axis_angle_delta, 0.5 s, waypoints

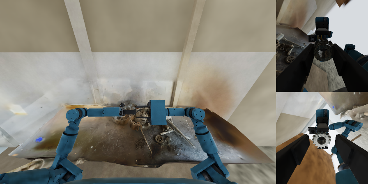R 440 1 340, 0 100 0, -71 0 -70, 50. L 437 29 341, 0 -100 1, -70 0 71, 33. Base. Camera 53 2 697, 87 0 -49, 0 -100 0

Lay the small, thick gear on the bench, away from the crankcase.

right position: 0.0 -1.4 1.0; gripper: 5.0
left position: 0.0 0.0 0.0; rotation: 0.22 -0.47 0.86 0.1; gripper: 2.6
base: 0.0 0.0 0.0
